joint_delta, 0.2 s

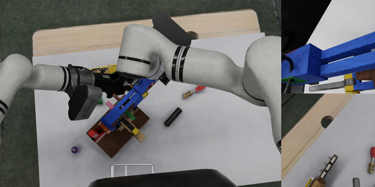R joints 85 111 -145 -54 66 81 122, 361 -61 191, 16 -20 -97, -77 -64 1, 21. L joints -39 -103 119 48 76 60 334, 337 19 175, 0 -74 -67, -51 58 -64, 20. Camera 147 14 1018, 19 -2 -98, -11 -99 0

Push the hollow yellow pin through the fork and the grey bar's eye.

R497484500493505509493501 L501500501502498504499480
